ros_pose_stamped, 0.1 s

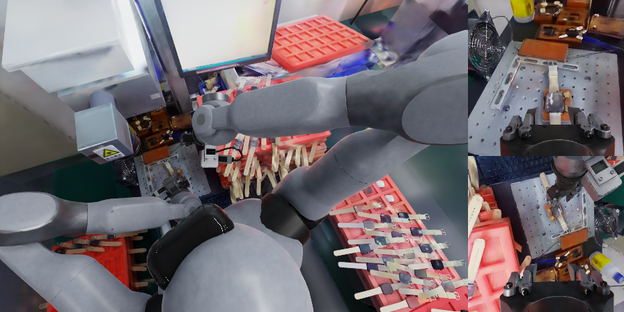R 366 -131 531, 46 11 -88, 47 81 35, 51. L 395 -4 298, 64 -7 -77, -11 -99 0, 47. Camera 25 -31 1166, 31 -25 -92, -65 -76 -1
right_pose: {position: {x: 0.3663, y: -0.1305, z: 0.5306}, orientation: {x: 0.281, y: 0.928, z: 0.122, w: 0.213}}
right_gripper: {position: 0.0505}
left_pose: {position: {x: 0.3947, y: -0.0044, z: 0.2977}, orientation: {x: 0.938, y: -0.052, z: 0.342, w: 0.018}}
left_gripper: {position: 0.0470}

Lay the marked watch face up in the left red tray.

right_pose: {position: {x: 0.3662, y: -0.1304, z: 0.5308}, orientation: {x: 0.282, y: 0.928, z: 0.121, w: 0.213}}
right_gripper: {position: 0.0506}
left_pose: {position: {x: 0.3957, y: -0.0061, z: 0.2967}, orientation: {x: 0.938, y: -0.049, z: 0.342, w: 0.018}}
left_gripper: {position: 0.0473}
